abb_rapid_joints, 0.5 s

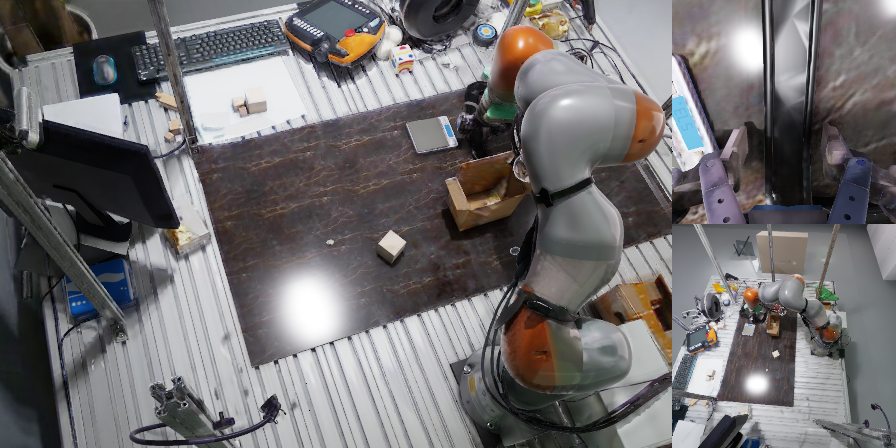R joints -19 53 -1 -70 1 49 0, 657 -235 21, 12 -4 -99, -32 -95 0, 58. Camera -88 536 1349, 40 -20 -89, -32 -94 7
MoveAbsJ [-19.0,53.3,-1.3,-70.4,1.0,49.1,0.0], vmax, fine, tool0;
g_MoveTo 58.2;

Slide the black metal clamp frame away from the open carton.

MoveAbsJ [-19.0,53.9,-1.3,-70.1,1.0,48.7,-0.1], vmax, fine, tool0;
g_MoveTo 57.6;
